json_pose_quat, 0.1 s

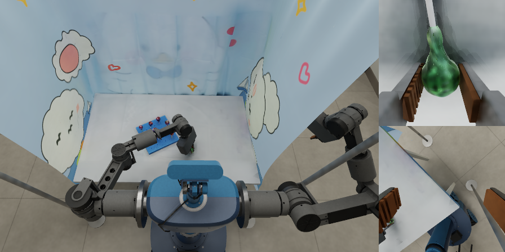R 300 -494 382, 30 1 -95, -67 -71 -22, 68. L 370 -9 19, -11 -25 -96, 91 -41 0, 26. Camera -174 26 1229, 50 -2 -86, 0 -100 2
{"right": {"position": [0.300, -0.494, 0.382], "rotation": [0.063, -0.913, 0.378, -0.140], "gripper": 0.068}, "left": {"position": [0.370, -0.009, 0.019], "rotation": [0.075, 0.831, 0.539, -0.117], "gripper": 0.026}}

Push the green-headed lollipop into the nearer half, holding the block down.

{"left": {"position": [0.371, -0.009, 0.029], "rotation": [0.074, 0.833, 0.536, -0.118], "gripper": 0.010}}
